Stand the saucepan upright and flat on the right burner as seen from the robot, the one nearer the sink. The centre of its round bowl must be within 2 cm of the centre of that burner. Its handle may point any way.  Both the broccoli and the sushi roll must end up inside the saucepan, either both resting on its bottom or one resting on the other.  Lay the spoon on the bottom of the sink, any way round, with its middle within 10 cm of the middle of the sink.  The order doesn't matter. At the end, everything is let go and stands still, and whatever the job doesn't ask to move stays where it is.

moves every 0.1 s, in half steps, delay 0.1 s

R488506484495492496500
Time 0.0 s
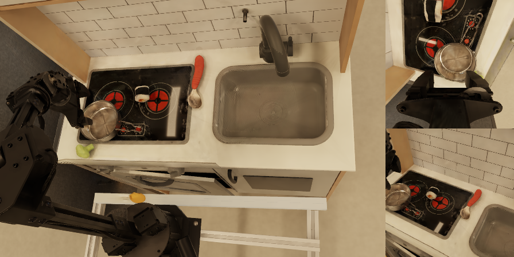C566 R398651316483598514513516402051

R475508467493482490500
R454520445488464484500
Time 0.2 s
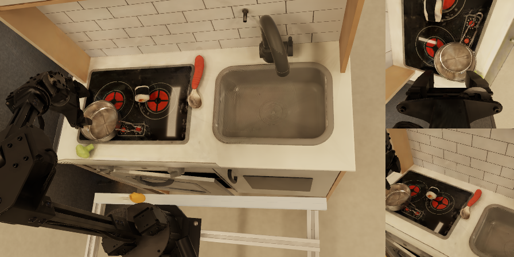C566 R398651315484598513515516402051

R440532428484448477500
R445542427486448476500
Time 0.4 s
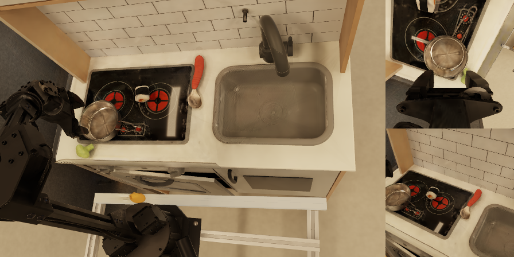C566 R394653309489599506527509404051

R451544437492454479500
R470540458495468487500
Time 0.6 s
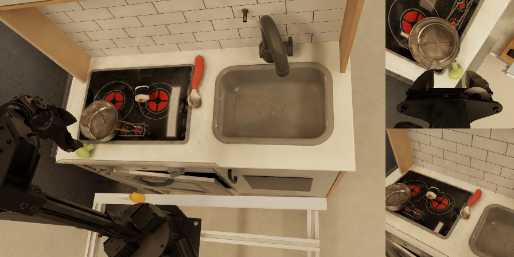C566 R389657303495600501542503409051

R485534480499480493500
R496518494501490498500
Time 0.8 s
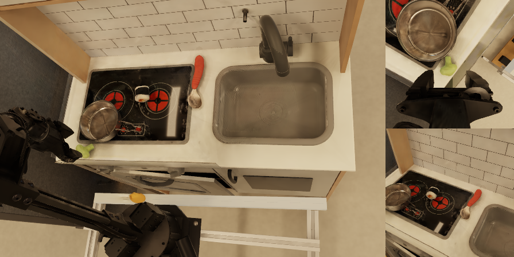C566 R386661299500600498550498413051

R499508497501494498500
hold
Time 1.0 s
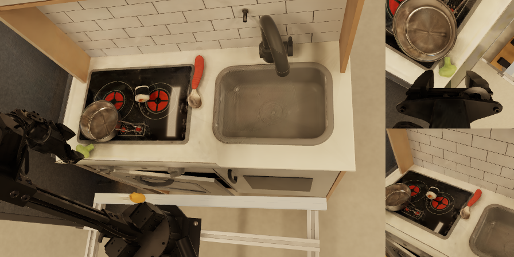C566 R386663299500600497551498414051

hold
hold
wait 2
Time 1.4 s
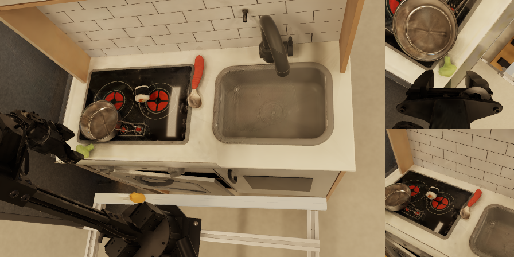C566 R386663298501600498552498415051

hold
hold
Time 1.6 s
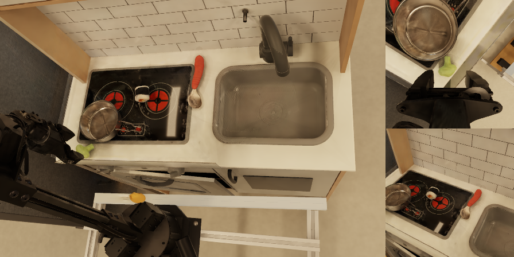C566 R386663298501600498553498415051

hold
R500516500498500499500
R502534496496502498500
R500540496
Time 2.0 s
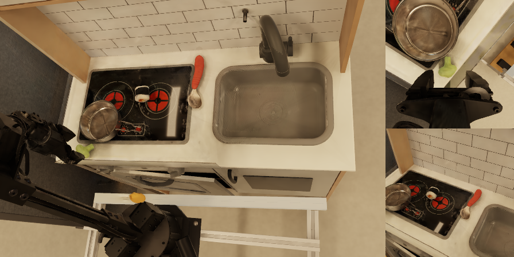C566 R386664298501600498553498415051

R499536497
R498528499
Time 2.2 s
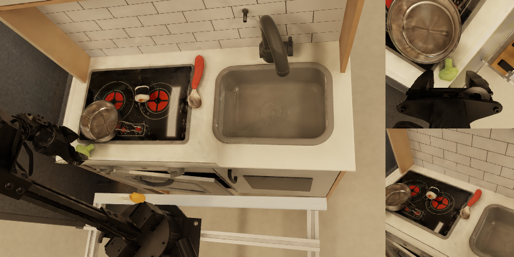C566 R386668299501600498553498415051

R498524499499500502500
R498518499
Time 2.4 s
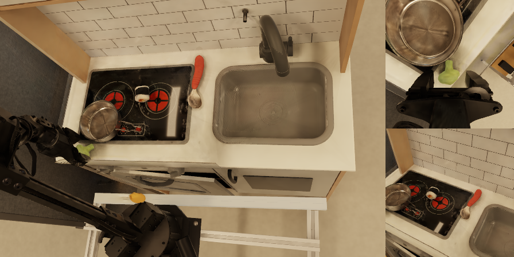C566 R385671299501600498554498416051

R497512501501502503500
R498506499501504503460
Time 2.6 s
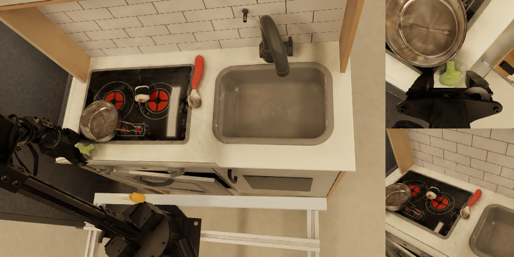C566 R385672299501600499555498416051

R498504499500504500460
R501504498498504499462
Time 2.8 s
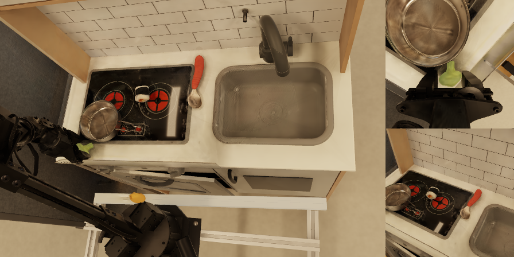C566 R385672300499600500555500416037

R502502496498502499465
R502502496498502499465
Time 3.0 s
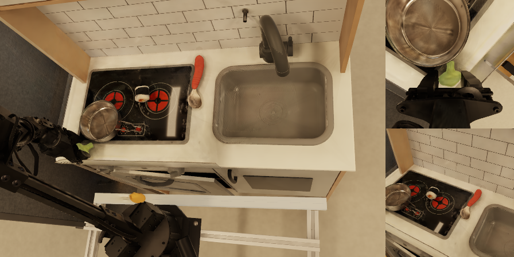C566 R384672300499600500555500416035

R502502496498502499465
R493468506503502503490
R486436511506504507490
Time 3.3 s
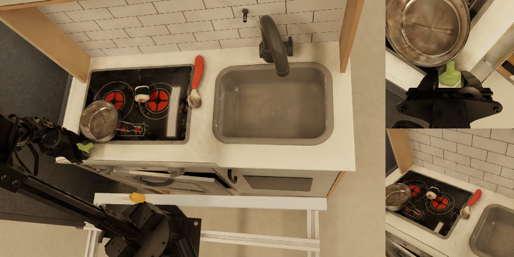C566 R385672300499600500554500416035

R493424506503502503490
R503424499500500500490
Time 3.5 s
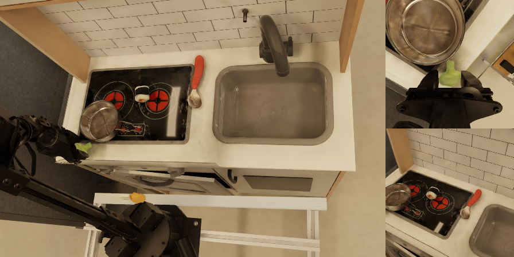C566 R385668299500600499553498415035

R499452502
R496476505
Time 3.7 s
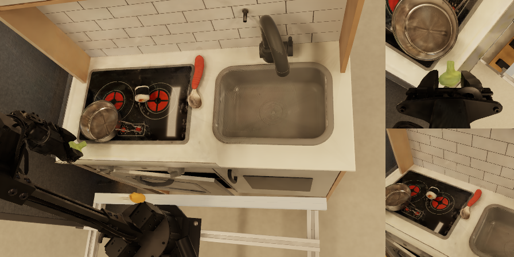C566 R386663298501600497553497415035

R496488505
R497490503
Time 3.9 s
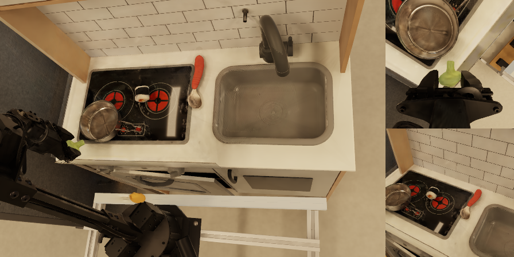C566 R386662298501600497553497415035

R496490505
R496490505
R498492504
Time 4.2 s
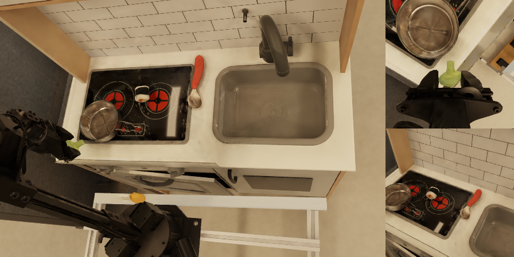C566 R385661299501600498553498415035

R499496502
hold
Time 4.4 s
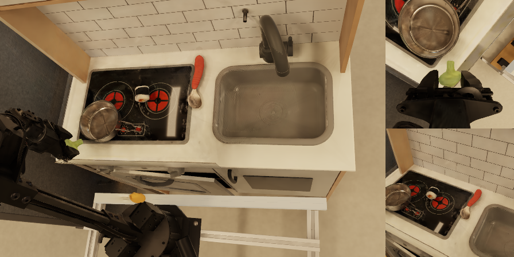C566 R385661299500600498553498415035

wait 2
R511486520
R520472539502500501490
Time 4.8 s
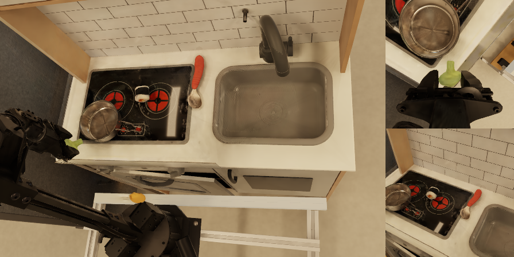C566 R385660299501600498553498415035

R547480567500500500490
R577498589496504498490
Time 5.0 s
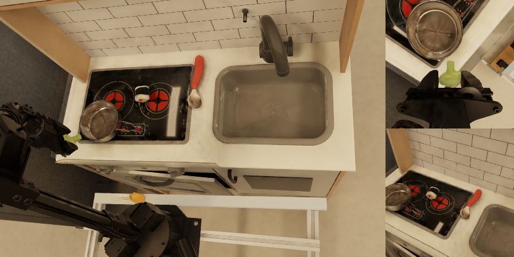C566 R386657302500600498555499417035

R578526581495508498490
R563540565498510499490
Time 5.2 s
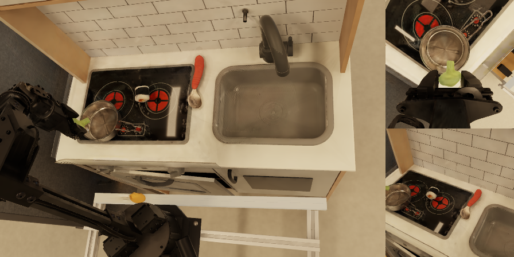C566 R393656311500600499556499417035

R537558530496506498490
R516562507
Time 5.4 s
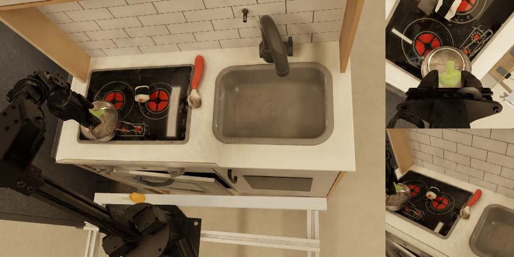C566 R398660315501600497554497416035

R507552499
R506544496
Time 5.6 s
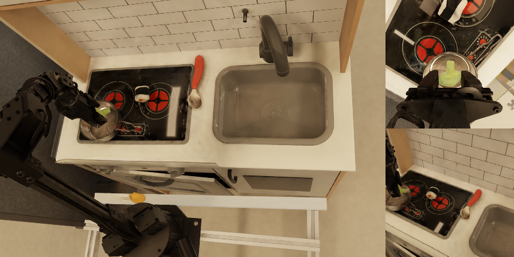C566 R399664317501600499553499416035

R504532500499500502490
R504526502
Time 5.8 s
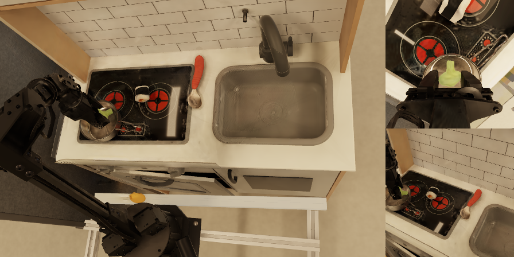C566 R398667318500600499554499416035

R505518498497502501514
R505512498497504501508
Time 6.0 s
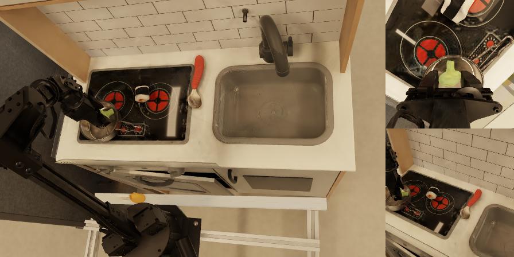C566 R398669318500600500555500416036

R505510498498502499506
R506510496
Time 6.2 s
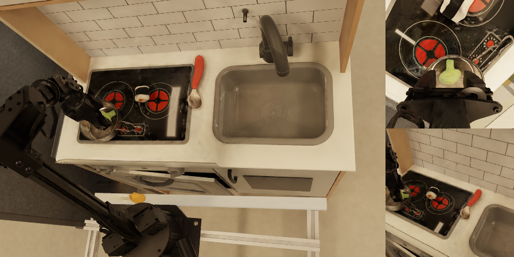C566 R398669318500600500554500416043

R505510498
R505508498
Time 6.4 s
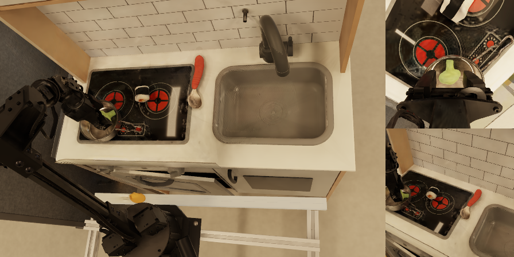C566 R398669318500600500554500416043

R505506498
R503504499
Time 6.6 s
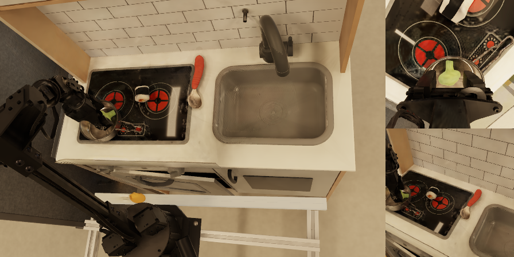C566 R399669318500600499554499416043

R501504498
hold
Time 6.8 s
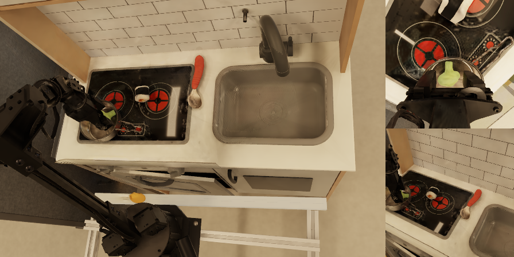C566 R399670318500600499554499416043

hold
R498462505503502503500
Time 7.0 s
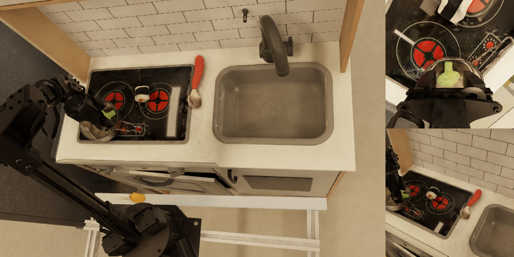C566 R399670318500600499554499416043

R493424512507502505500
R522420520505532502495
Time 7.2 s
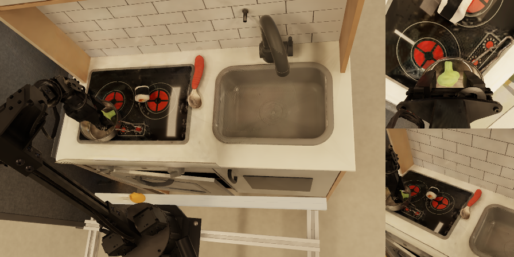C566 R399668318500600499553499415043

R550426526504560502495
R582452536502590501500
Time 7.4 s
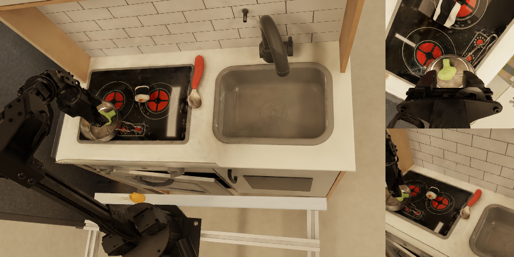C566 R402661318500600498541498409040

R598466546503608499500
R603480548501616498500
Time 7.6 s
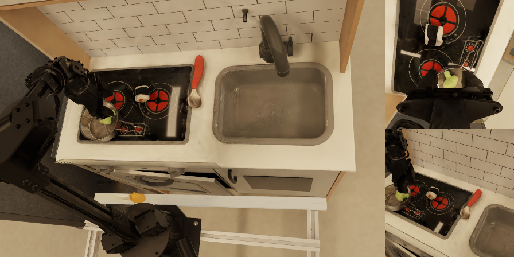C566 R409658321499600498508498400039

R600488546500616500500
R598492546502614501500
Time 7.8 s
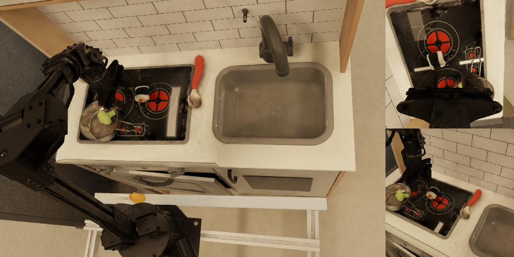C566 R418656325499600499467499406039

R599492544503614499500
R603502539498614499500
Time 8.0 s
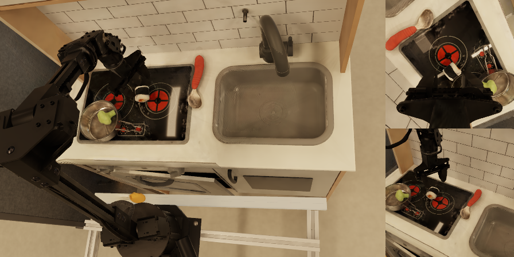C566 R427655330499600501432500427039

R605506540498614499500
R603518530496602500500
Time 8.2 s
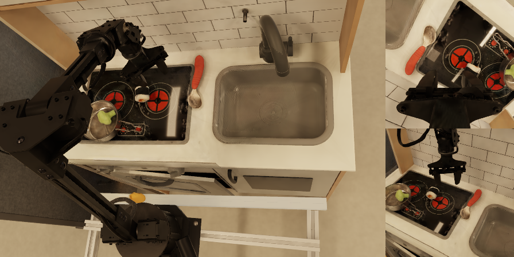C566 R436655333499600501408500460039

R597526523496590500500
R568530515498564499500
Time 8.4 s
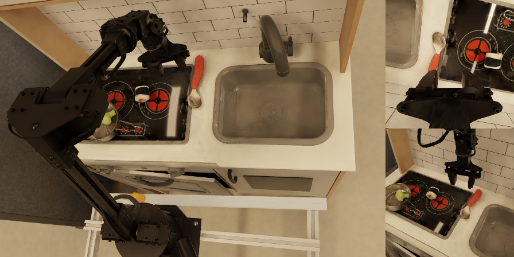C566 R446657336500600501400500494039

R540528513503538499500
R515514511503516499500
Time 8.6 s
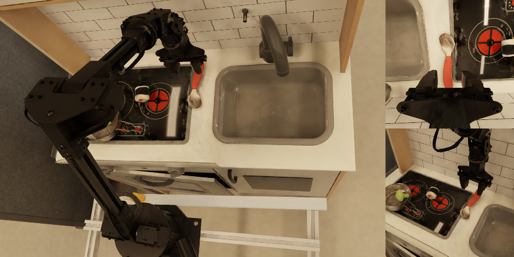C566 R452661337500600499401500515039

R503504508
R499498506
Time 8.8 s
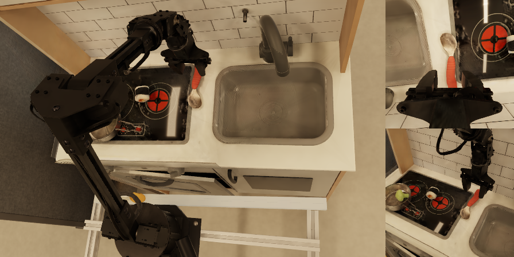C566 R453662337500600498402500519039

R498496505
R498498505
R498498505
R498498504
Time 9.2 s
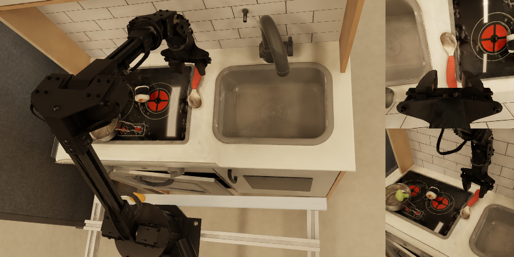C566 R453662337500600499402500519039

hold
hold
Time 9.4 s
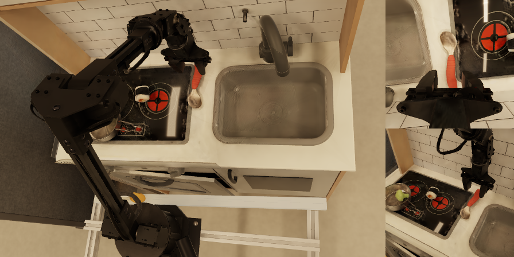C566 R453662338500600499402500519039

hold
R498520495497498501500
R495542491495498502500
R496550489
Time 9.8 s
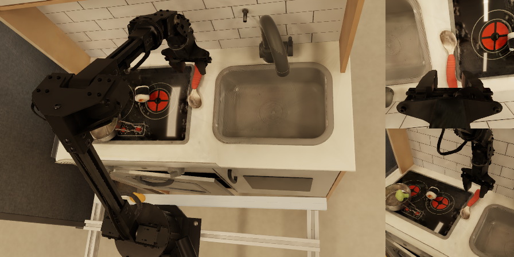C566 R453664338500600499402500519039

R498544495497498501500
R499534497
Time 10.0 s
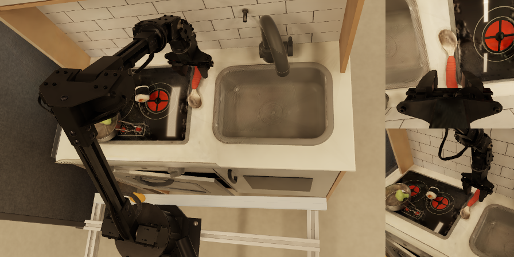C566 R453668338500600499402500520039

R498528499500498500500
R498522499
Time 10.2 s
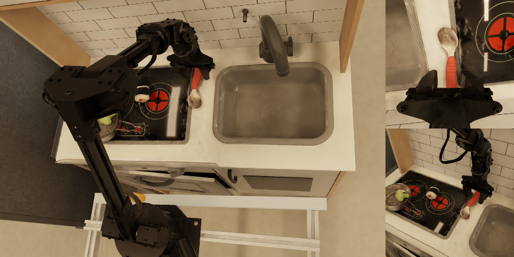C566 R453671339500600500402500520039

R499516497
R499508497500498500461
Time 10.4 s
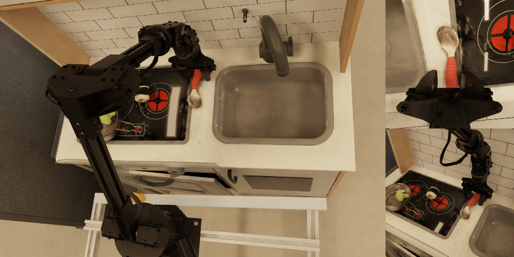C566 R453673339500600500402500520039

R499504497500498500461
R499502497500498500475
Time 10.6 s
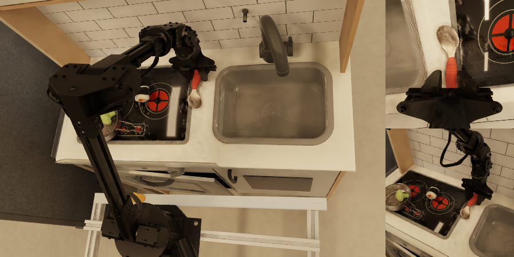C566 R453673339500600500402500520022

R500502496500498500482
R500500496500498500482
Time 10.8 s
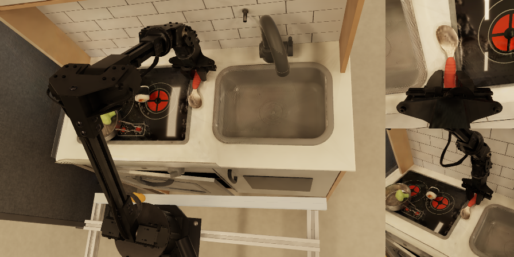C566 R453673339500600500402500520019

R497502497500498500482
R499476502503498499490
R501454507504500500490
R501450503
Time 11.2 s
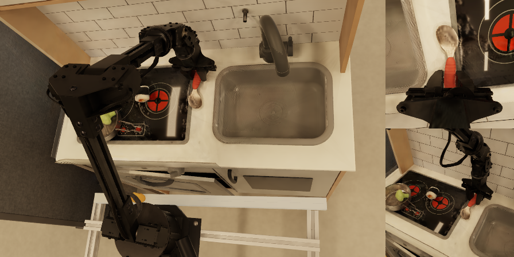C566 R453673339500600501402500520019

R502446501500500500490
R503466499
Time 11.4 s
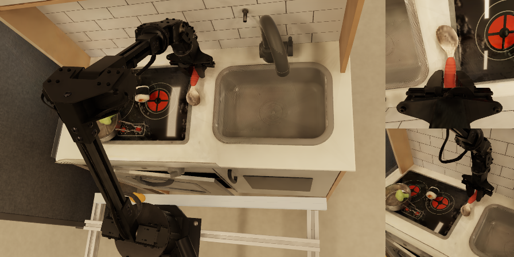C566 R453668339500600501402500520019

R502482501
R502490501
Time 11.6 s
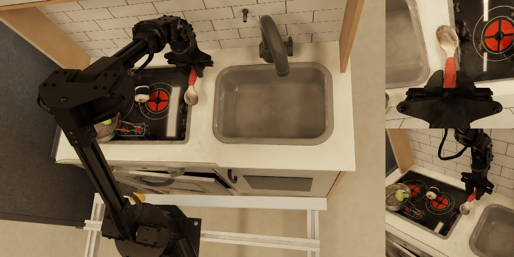C566 R453667338500600500402500520019

R502490501
R502492501
R501490503
